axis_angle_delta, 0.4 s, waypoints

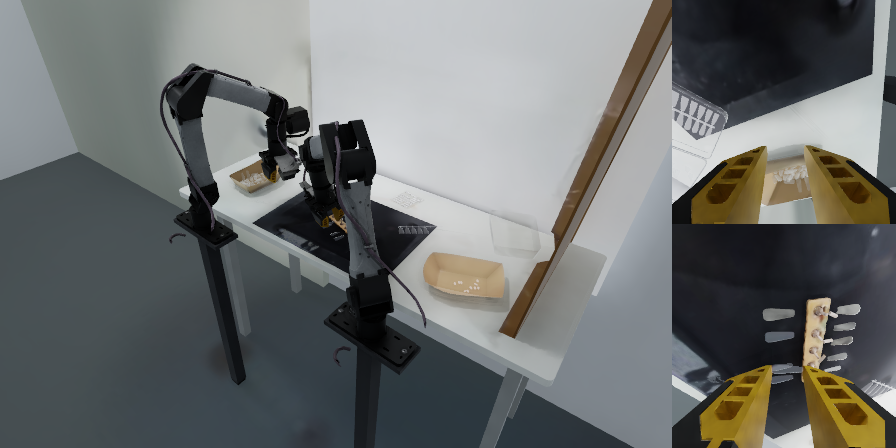R 239 20 37, 19 -6 -98, 93 -30 20, 30. L 254 246 89, 0 3 -100, -95 30 0, 36. Camera -539 -682 777, 61 54 -58, 66 -75 -1

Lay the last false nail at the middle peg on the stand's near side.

right position: -0.2 0.1 -1.1; rotation: -0.43 -0.18 0.89 3.5; gripper: 2.6
left position: -0.1 -0.1 0.2; rotation: -0.86 0.51 -0.04 0.9; gripper: 3.5
